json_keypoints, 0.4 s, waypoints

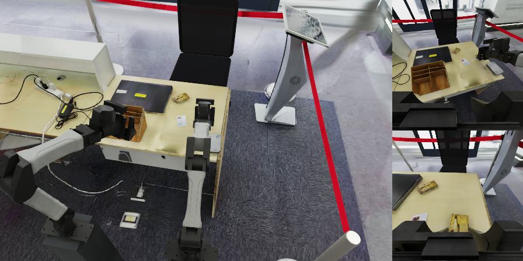R 690 -187 39, 86 8 -51, 9 -100 -1, 51. L 392 106 227, 83 -22 -52, -26 -96 0, 70. Camera -300 -329 1087, 65 12 -75, 18 -98 0
{"right": {"points": [587.3, -197.0, 100.3, 687.0, -152.0, 39.5, 693.1, -223.0, 38.7]}, "left": {"points": [293.2, 133.2, 289.3, 380.5, 62.9, 227.3, 404.0, 149.6, 227.2]}}

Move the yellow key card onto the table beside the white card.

{"right": {"points": [584.2, -197.6, 73.8, 683.2, -156.9, 10.3, 688.6, -222.4, 10.8]}, "left": {"points": [294.1, 133.7, 290.3, 380.7, 62.6, 228.1, 405.2, 149.2, 228.4]}}
